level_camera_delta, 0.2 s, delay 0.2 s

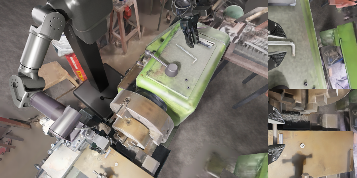R -151 970 104, 33 92 -23, -54 -1 -84, 47. L 345 734 642, 39 82 -43, -74 0 -67, 31. Camera 833, 0 90 44, 100 0 0

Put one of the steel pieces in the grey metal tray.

R475438567498498501454 L500500500500500500501
